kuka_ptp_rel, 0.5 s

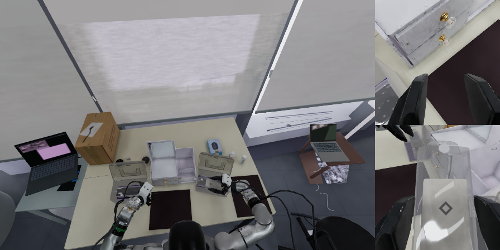R joints -69 -87 89 6 88 -22 59, 294 -138 183, 29 91 -28, 95 -31 0, 55. L joints -15 78 5 -26 -65 59 -19, 292 179 124, 59 -44 -68, -63 -77 -4, 34. Camera -46 6 1071, 65 -4 -76, -7 -100 0

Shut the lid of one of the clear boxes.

R: PTP_REL {A1 -8.83, A2 19.02, A3 1.60, A4 26.19, A5 -10.31, A6 11.94, A7 6.02}
R: GRIP(39.0)
L: PTP_REL {A1 -11.09, A2 -11.08, A3 1.26, A4 3.81, A5 -15.95, A6 10.85, A7 32.00}
L: GRIP(27.6)
